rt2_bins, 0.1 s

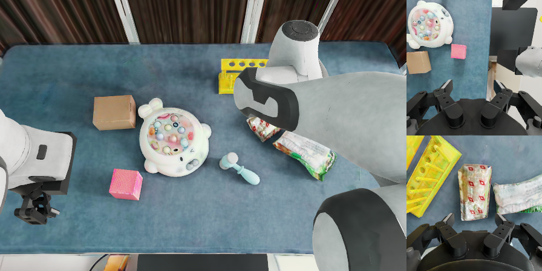R 609 -210 93, -1 0 -100, -79 -61 1, 85. L 331 253 302, -1 2 -100, -100 -1 1, 85. Camera 193 -28 862, 41 1 -91, 1 -100 -1

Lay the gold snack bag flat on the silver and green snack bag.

0 128 128 118 128 128 127 0 128 128 128 128 128 128 0
